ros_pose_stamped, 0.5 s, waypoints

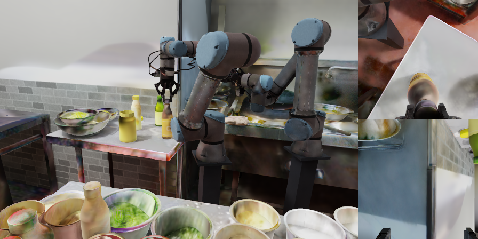R 321 147 362, 80 60 0, -60 80 1, 87. L 204 460 257, 1 1 -100, -7 100 1, 32. Camera -1080 583 539, 95 -14 -29, -14 -99 1
right_pose: {position: {x: 0.3209, y: 0.1470, z: 0.3618}, orientation: {x: -0.222, y: 0.671, z: 0.226, w: 0.671}}
right_gripper: {position: 0.0874}
left_pose: {position: {x: 0.2044, y: 0.4597, z: 0.2568}, orientation: {x: -0.035, y: 0.999, z: 0.004, w: 0.003}}
left_gripper: {position: 0.0322}

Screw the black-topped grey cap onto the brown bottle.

right_pose: {position: {x: 0.3210, y: 0.1471, z: 0.3616}, orientation: {x: -0.222, y: 0.671, z: 0.226, w: 0.670}}
right_gripper: {position: 0.0876}
left_pose: {position: {x: 0.2049, y: 0.4593, z: 0.2561}, orientation: {x: 0.215, y: 0.977, z: 0.003, w: 0.002}}
left_gripper: {position: 0.0009}
